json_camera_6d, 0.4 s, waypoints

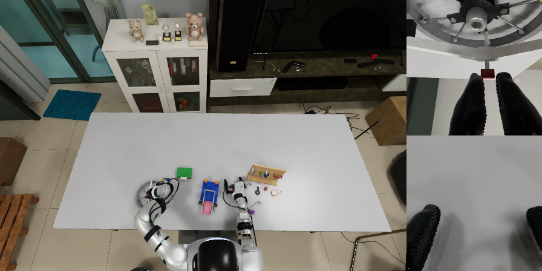R 170 254 1176, -16 -67 73, 99 -11 12, 78. L -282 305 1052, -66 32 68, -2 89 -45, 11. Camera 1169, 0 -49 -87
{"right": {"position": [0.170, 0.254, 1.176], "rotation": [0.000, -0.736, -0.677, 0.986, -0.111, 0.122], "gripper": 0.078}, "left": {"position": [-0.282, 0.305, 1.052], "rotation": [0.751, 0.310, 0.583, -0.024, 0.895, -0.446], "gripper": 0.011}}

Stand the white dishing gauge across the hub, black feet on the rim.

{"right": {"position": [0.170, 0.254, 1.176], "rotation": [0.001, -0.736, -0.677, 0.986, -0.111, 0.121], "gripper": 0.078}, "left": {"position": [-0.279, 0.295, 1.057], "rotation": [0.702, 0.418, 0.577, -0.114, 0.865, -0.489], "gripper": 0.000}}
